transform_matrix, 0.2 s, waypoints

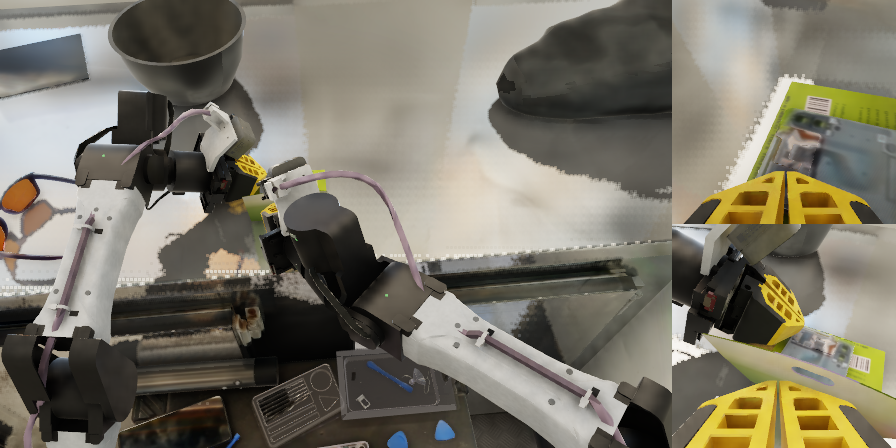R 440 77 311, 85 42 -33, 44 -90 0, 0. L 546 112 263, 28 -85 -44, -95 -31 -1, 0. Camera 9 26 865, 59 -3 -81, -6 -100 0
right matrix: 0.296 0.442 0.847 0.440 0.147 -0.897 0.417 0.077 0.944 0.001 -0.330 0.311; gripper: 0.000
left matrix: 0.131 -0.950 0.284 0.546 -0.422 -0.313 -0.851 0.112 0.897 -0.008 -0.442 0.263; gripper: 0.000

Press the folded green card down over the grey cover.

right matrix: 0.289 0.449 0.846 0.440 0.156 -0.894 0.421 0.077 0.945 0.011 -0.328 0.311
left matrix: 0.158 -0.947 0.279 0.550 -0.422 -0.320 -0.848 0.113 0.893 0.017 -0.451 0.245
